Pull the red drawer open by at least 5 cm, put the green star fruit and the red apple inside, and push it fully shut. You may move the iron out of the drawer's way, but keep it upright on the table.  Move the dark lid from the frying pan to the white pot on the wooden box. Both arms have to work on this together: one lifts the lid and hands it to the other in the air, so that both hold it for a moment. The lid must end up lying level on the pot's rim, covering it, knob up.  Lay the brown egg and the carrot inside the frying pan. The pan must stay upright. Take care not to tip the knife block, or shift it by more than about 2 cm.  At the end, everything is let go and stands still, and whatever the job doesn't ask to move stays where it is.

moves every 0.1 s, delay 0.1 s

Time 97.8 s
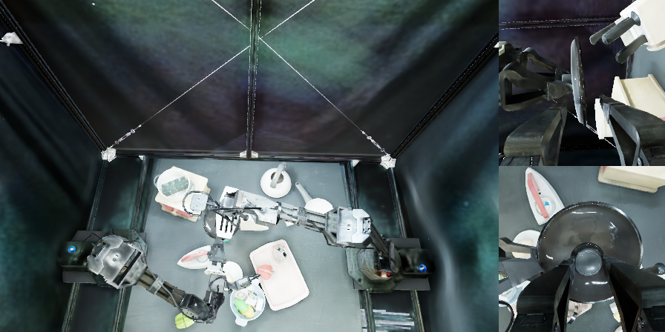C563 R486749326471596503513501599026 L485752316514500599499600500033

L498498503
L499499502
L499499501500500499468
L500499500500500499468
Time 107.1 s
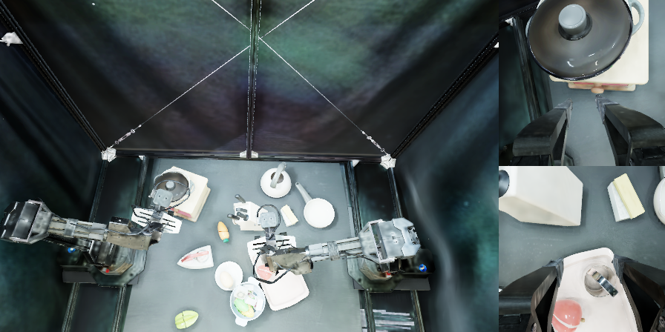C563 R527777322503586551599490512050 L435765341500577564597517481024

L506497500492494486500
L506497501496498493500
L505497502498500497500
L504497502
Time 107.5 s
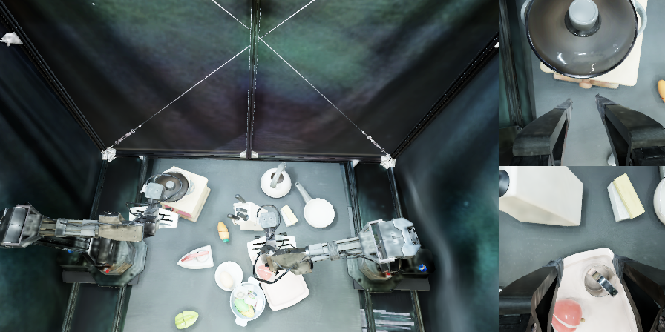C563 R527777322503586551599490512050 L435765341507582557599500488024

L504497502
L504496502
L504496503
L504497502
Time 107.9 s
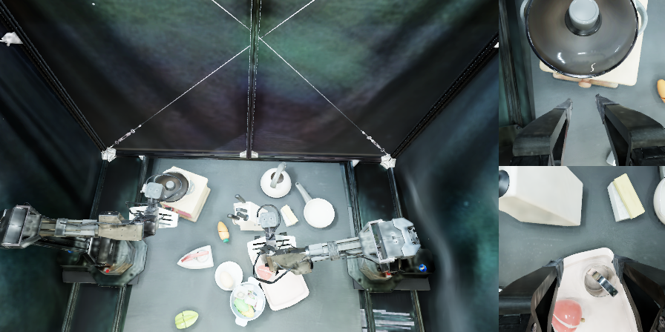C563 R527777322503586551599490512050 L435765341507583556599500488024

L503498502
L502499501
hold
hold
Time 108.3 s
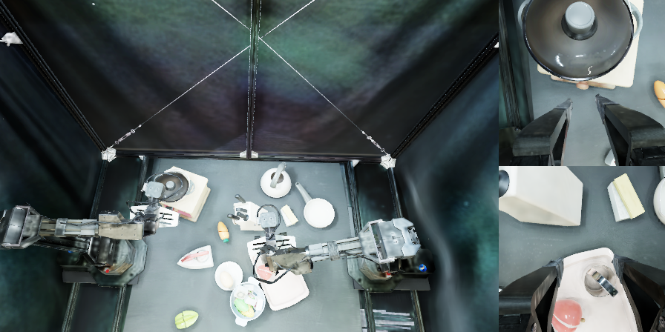C563 R527777322503586551599490512050 L436764341508582556599499487024

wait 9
L497500504500505500500
L495501507500509500500
L492502513500513499500
L491505516500515500500
L495505516500509500500
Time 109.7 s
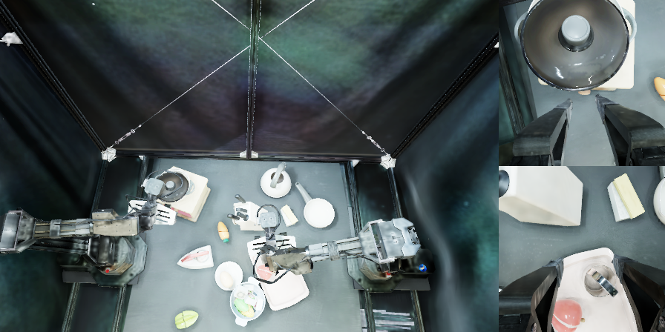C563 R527777322503586551599490512050 L435764345515582556596500473024

L499505514
L502505510
L503504509
L502503505
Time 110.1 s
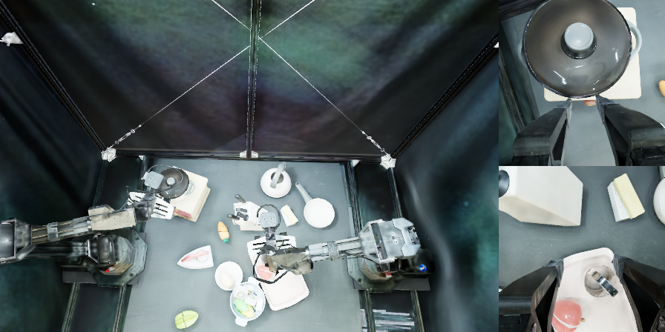C563 R527777322503586551599490512050 L435764350518581555595500469024

L502501502
hold
hold
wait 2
L500493499499500499516
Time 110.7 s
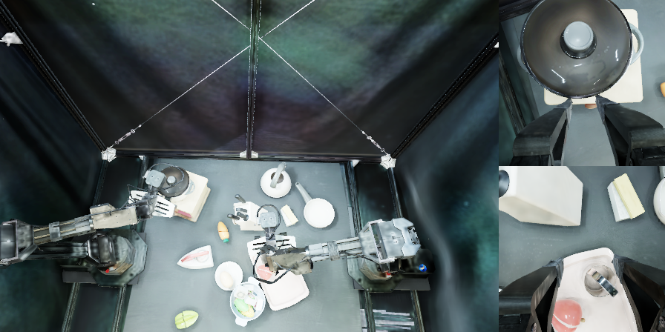C563 R527777322503586551599490512050 L435765351518582555595500469024

L499487498499500499516
L499483503500504500508
L500483509500508500500
L501488519500513499500
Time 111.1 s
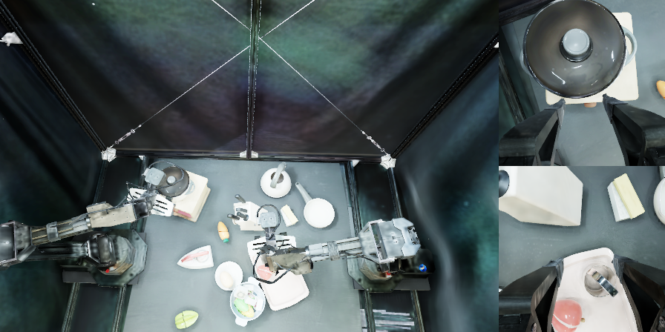C563 R527777322503586551599490512050 L435761352520582554593501464039

L503493526500516498500
L505497528500513497500
L509499527499509497500
L513500521499505497500
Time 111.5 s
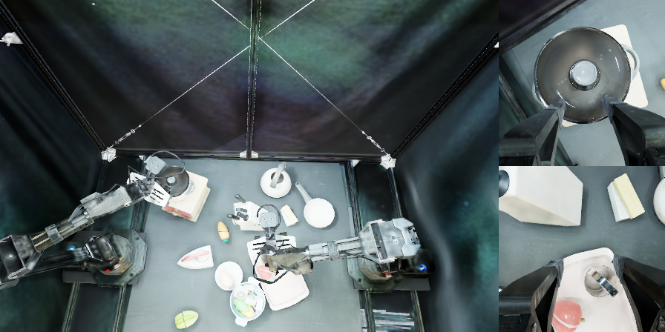C563 R527777322503586551599490512050 L435759361528582550585502448039

L515501517499502498500
L513500507
L511499500
L509498496
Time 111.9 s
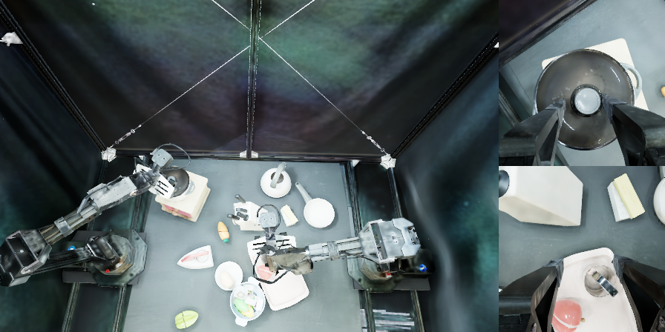C563 R527777322503586551599490512050 L439759367530582548584501445039

L509499495
L506499496
L504498497
L504498497
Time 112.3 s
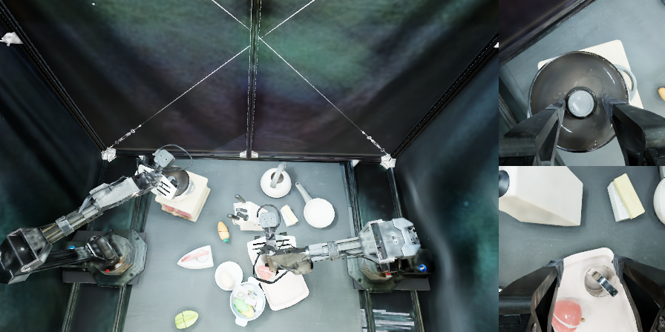C563 R527777322503586551599490512050 L440759366531582548584501445039

L503499497
L503499497
L502499498
L501499499
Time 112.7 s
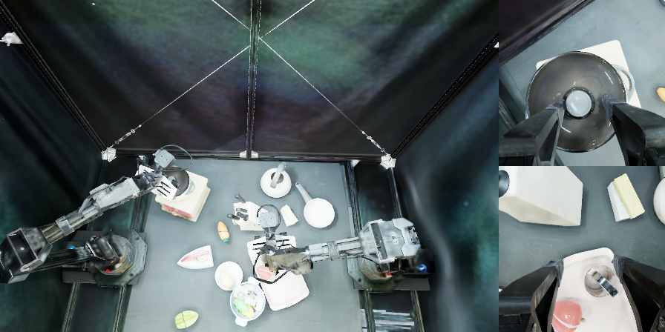C563 R527777322503586551599490512050 L441759366531582548583501445039

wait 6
R489503499502497500500 L501499500
R478506498504494501500 L502500499
R458512498507488504500 L502500498
R443517498509485505500 L502500498
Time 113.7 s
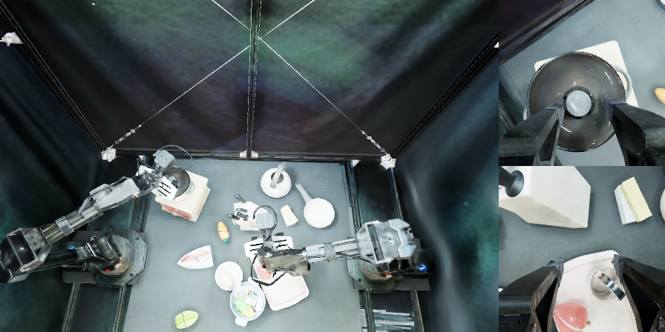C563 R522778322499584554598491516050 L441759365532582548584500445039

R435519502510484506500
R433519505510484506500
R435517512509486506500
R437515517509488506500
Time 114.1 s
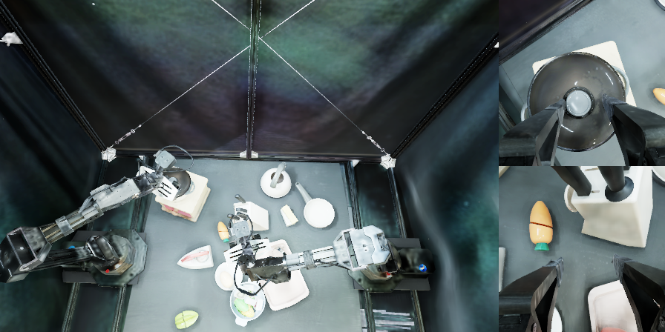C563 R501785322483577562594495533050 L442759365532582548583500445039

R451511518507492505500 L495496497
R465508518505495503500 L491491493
R481502512503497502500 L482487479500499500500
R491499507 L475487467500498500500
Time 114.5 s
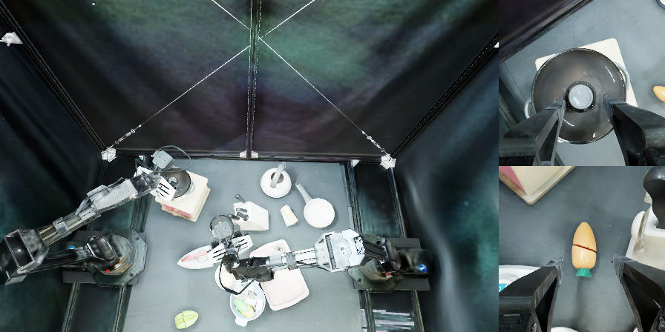C563 R486789326473571565591496542050 L440757363531582548584500446039

R496497503 L475498461499496500506
R497498503 L477509461498494501506
R497498503 L484522468499490501500
R499498503 L490530476500487500500
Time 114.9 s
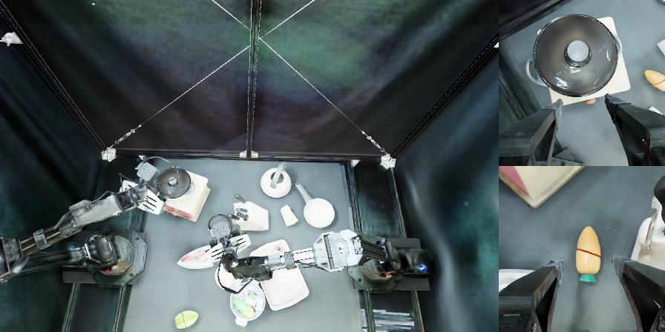C563 R484789327472570565590496543050 L433754350531581550588496453045

R499499502 L495536482503487500500
L495539486505487500500
L497541487509490501500
L497543489512493501500
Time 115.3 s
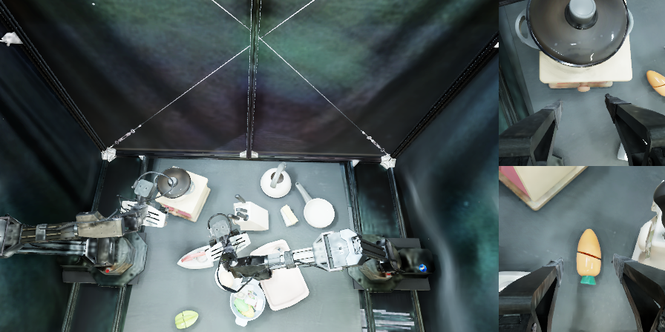C563 R484789328472570565590497543050 L432765342526579556595491470045

L498543489516499502500
L497543490519502502500
L496534494518506504500
L496524498516507505500
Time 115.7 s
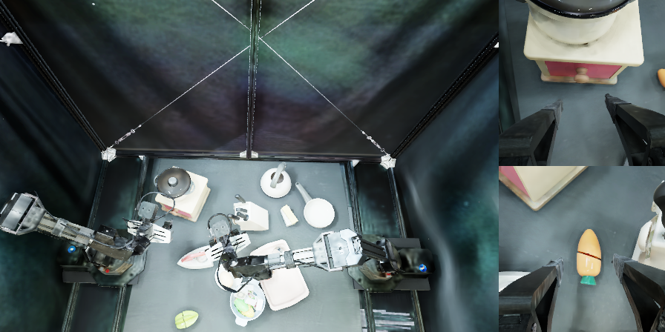C563 R484789328472570565590497543050 L434779336525569568596492472045

L494514503510504504500
L493507504506502504500
L493504506504500503500
L493504505503500503500
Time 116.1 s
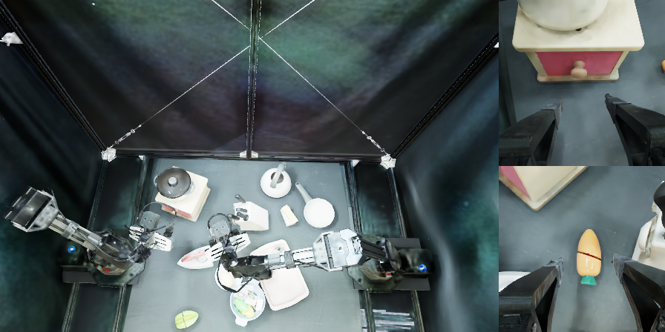C563 R484789328472570565590497543050 L434783335528563572594496468045

L493504505503500503500
L493503505503500503500
L495502504502500503500
L497501502
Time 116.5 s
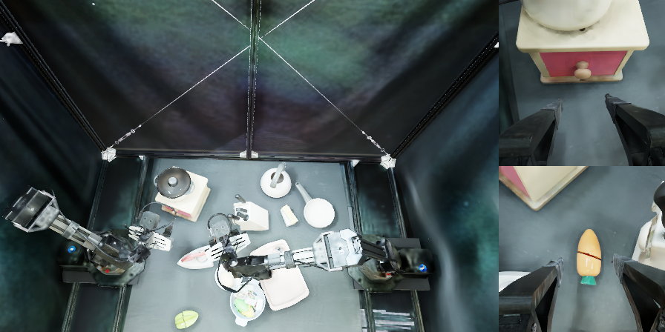C563 R484789328472570565590497543050 L433784336527562573595498467045

L498501501
hold
hold
hold
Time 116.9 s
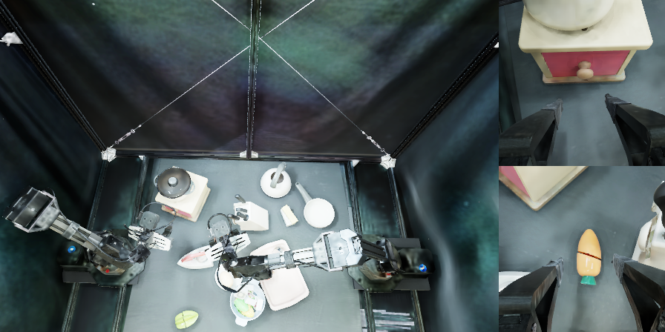C563 R484789328472570565590497543050 L433784336526562574595499468045

hold
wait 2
R501506501
R502512503
R503526506500501499500
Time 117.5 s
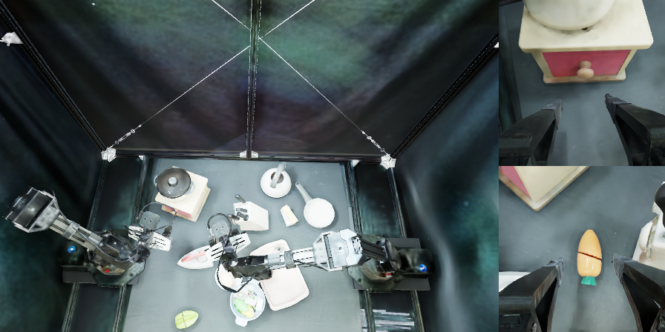C563 R484789328471570565590497543050 L432784336526562574595499467045

R505536509
R504536509
R503533508
R502523506
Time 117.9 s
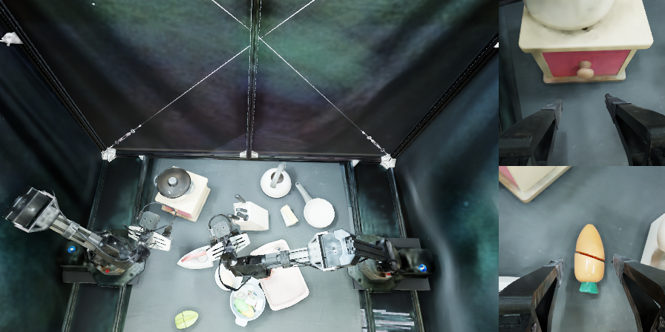C563 R484799330472570566590496543050 L432784336526562574595499467045

R503516503
R503509502
R503506501
R504505501
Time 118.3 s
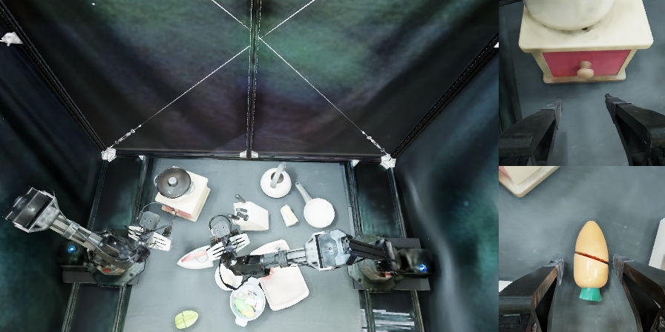C563 R483803331472570566590496543050 L432784336526562574595499467045

R504505501
R504505501
R504505501
R503504501
R503504501
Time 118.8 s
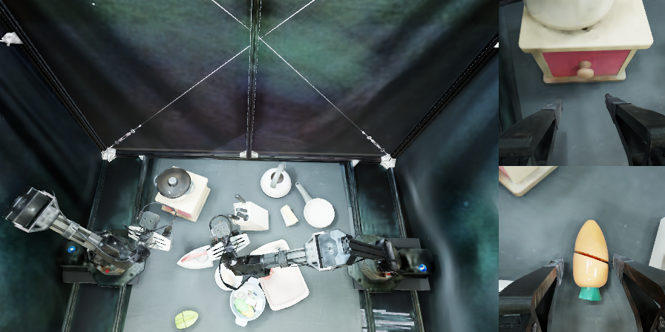C563 R484804331472570566590496543050 L432784336526562574595499467045

R501501500499501500472
R500499499499501500472
R499499499500500501484
R499498499500500501490
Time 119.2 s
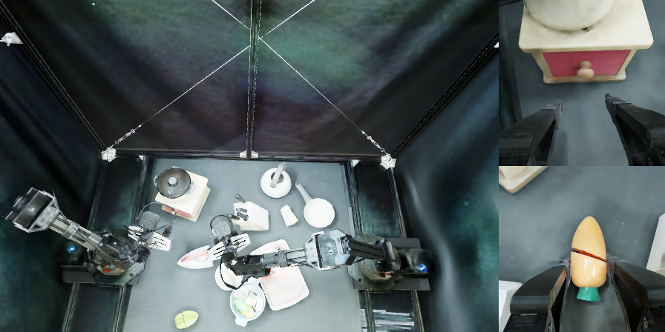C563 R485805331473570566591496542032 L432784336526562574595499467045

R499499499500500500491
R499498499500500500491
R499498499
R498498499
R498498499
R498499499
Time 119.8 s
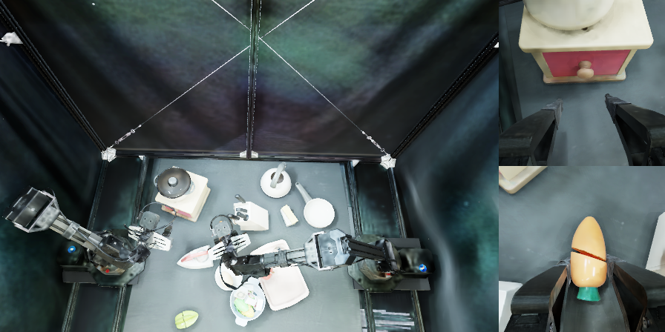C563 R485805331473571566591496541032 L432784336526562574595499467045

hold
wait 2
R501491498
R502481496
R509467488500497500490
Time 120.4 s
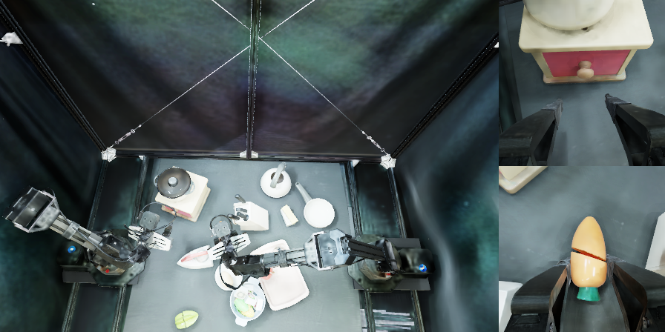C563 R485804331474571566591495541032 L432784336526562574595499467045

R515456480500494500490
R529460470499488498490
R541469464499483497490
R551476467498481497490
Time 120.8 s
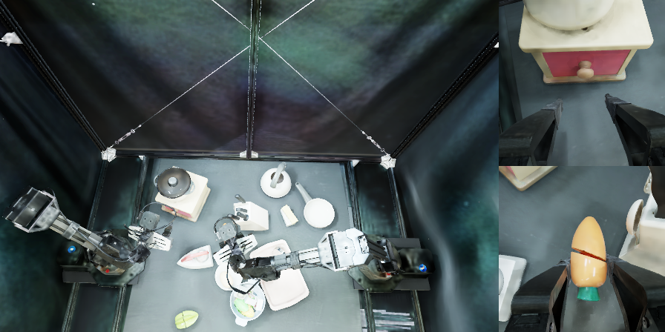C563 R492792325470572563587493550032 L432784336526562574595499467045

R556478473498481497490
R560481486497484498490
R562484495496486499490
R563488508496491500490
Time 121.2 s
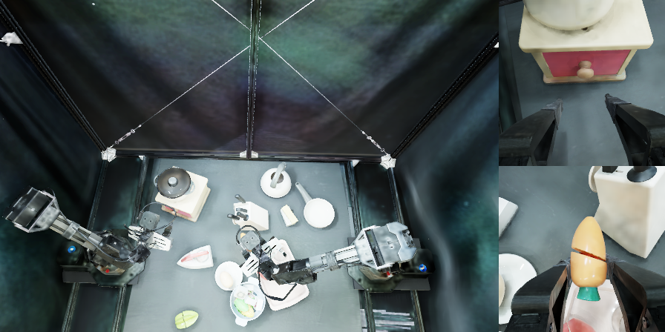C563 R511784316459574553574493567031 L432784336526562574595499467045

R564492518495494501490
R563497529495499502490
R562500534495503503490
R560505537495507503490
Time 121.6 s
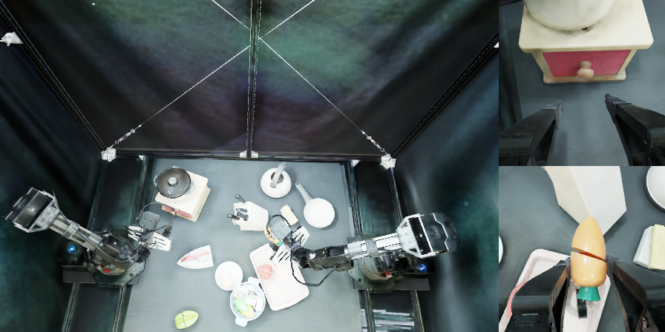C563 R532779323453575546569499572031 L432784336526562574595499467045

R559509538494509503490
R559514538494511503490
R559518537494514503490
R559522535493516502490
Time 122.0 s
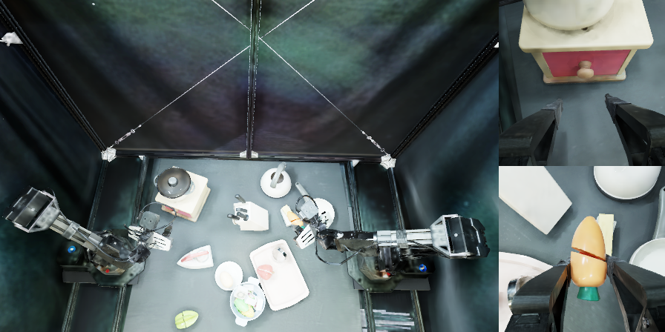C563 R552779337453575547577508564031 L432784336526562574595499467045

R558526533493518502490
R546524525494516502490
R535521516495512501490
R519515505496505499490
